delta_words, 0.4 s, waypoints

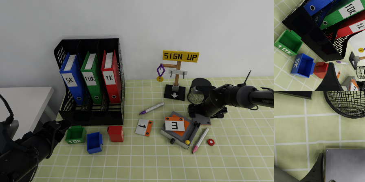R 253 579 370, 2 96 30, 100 0 -6, 79. L -227 382 207, 18 54 82, 63 -71 33, 46. Camera 591, -3 74 67, 100 5 0

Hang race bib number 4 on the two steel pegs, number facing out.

R left 1 down 3 near 2 tipaway 0 close 17 L right 0 tipaway 0 open 1
